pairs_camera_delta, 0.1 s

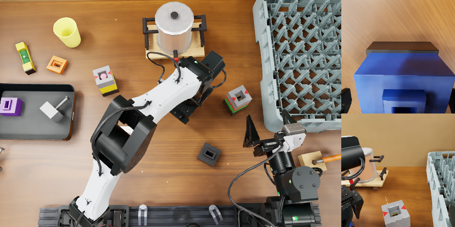R 246 10 733, -18 -92 34, 98 -14 12, 93. L 59 -20 909, 0 30 95, 62 -75 24, 91. Camera 898, -1 -30 -95

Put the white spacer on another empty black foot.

R: rotation rx=+0.0 ry=+0.0 rz=+0.0 | L: position x=+2 y=-4 z=-5 rotation rx=+0.4 ry=+0.3 rz=-0.1 grip=+1
